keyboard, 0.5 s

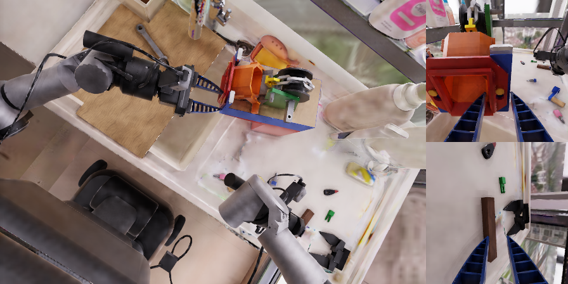R 369 698 -196, 74 57 -35, 44 -81 -38, 28. L 102 577 152, 97 14 -20, -20 -1 -98, 37. Camera 743, 15 98 8, 99 -15 0

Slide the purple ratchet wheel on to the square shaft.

R> a3 r3 w1 L> x1
